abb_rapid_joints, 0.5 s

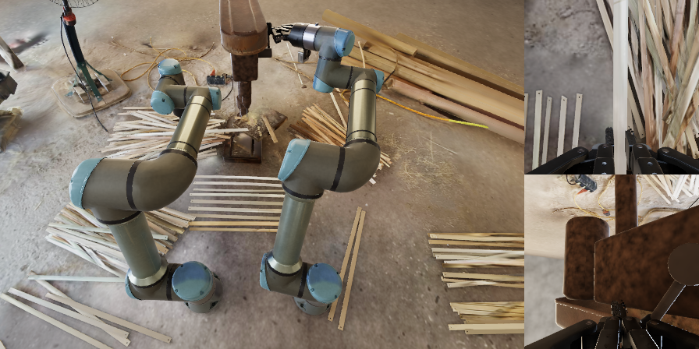R joints 77 -62 62 -155 -30 -21, 815 -26 579, 63 75 -21, -76 65 1, 0. L joints 88 -72 82 -99 -90 83, 617 321 233, 0 0 -100, 99 10 0, 14. Camera -167 9 1072, 55 -2 -83, 1 -100 3
T_ROB_R: MoveAbsJ [76.9,-62.3,61.8,-155.3,-29.9,-20.7], vmax, fine, tool0;
T_ROB_R: g_MoveTo 0.3;
T_ROB_L: MoveAbsJ [88.1,-72.3,81.9,-99.5,-90.4,82.9], vmax, fine, tool0;
T_ROB_L: g_MoveTo 14.2;

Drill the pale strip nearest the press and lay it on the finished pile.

T_ROB_R: MoveAbsJ [77.1,-62.0,61.7,-155.5,-29.9,-20.6], vmax, fine, tool0;
T_ROB_R: g_MoveTo 0.0;
T_ROB_L: MoveAbsJ [88.1,-72.4,81.1,-98.5,-90.4,90.7], vmax, fine, tool0;
T_ROB_L: g_MoveTo 0.0;
